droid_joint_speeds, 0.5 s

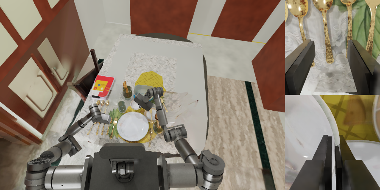R joints 149 -103 -97 -54 9 102 53, 580 -79 88, 16 21 -96, -57 -78 -26, 2. L joints -120 -87 143 -114 -27 123 -53, 431 217 104, 9 -2 -100, -24 -97 0, 28. Camera -110 -49 1316, 55 -4 -83, -2 -100 3

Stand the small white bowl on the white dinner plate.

[-0.62, -0.13, -0.35, -1.02, -0.25, 0.35, 0.98, 1.00, 0.00, 0.00, 0.00, 0.00, 0.00, 0.00, 0.00, 0.67]
